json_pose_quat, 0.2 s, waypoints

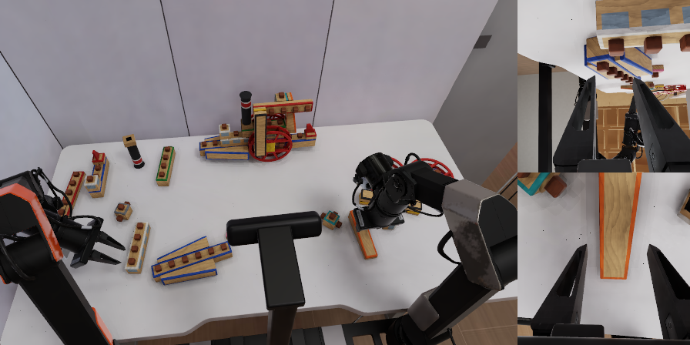R 232 -271 59, 17 3 -99, 7 -100 -1, 47. L 219 323 78, -11 -68 -73, 98 -20 3, 29. Camera -175 45 830, 62 -7 -78, -11 -99 0
{"right": {"position": [0.232, -0.271, 0.059], "rotation": [0.010, -0.996, -0.033, -0.085], "gripper": 0.047}, "left": {"position": [0.219, 0.323, 0.078], "rotation": [0.244, 0.722, 0.585, -0.276], "gripper": 0.029}}

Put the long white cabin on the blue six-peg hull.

{"left": {"position": [0.226, 0.318, 0.072], "rotation": [0.168, 0.890, 0.383, -0.182]}}
